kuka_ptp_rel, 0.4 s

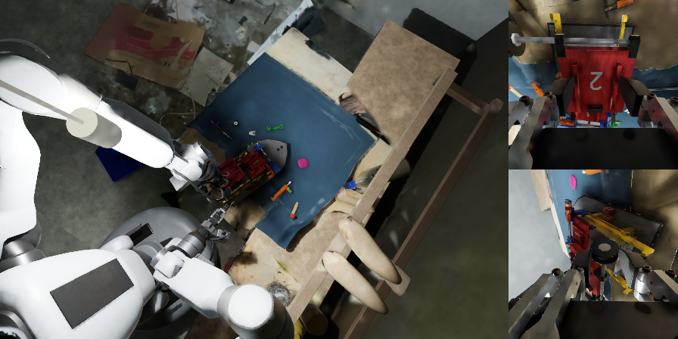R joints 28 85 -115 123 -89 37 -82, 391 15 126, 77 23 -59, -59 -8 -80, 34. L joints -56 -66 118 -109 10 -11 29, 436 111 128, 16 -12 -98, 0 99 -13, 55. Camera 463 -40 1087, 8 11 -99, 81 -59 0

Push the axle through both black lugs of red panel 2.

R: PTP_REL {A1 -0.52, A2 0.97, A3 0.85, A4 -0.92, A5 0.94, A6 0.43, A7 -0.10}
R: GRIP(0.0)
L: GRIP(13.8)
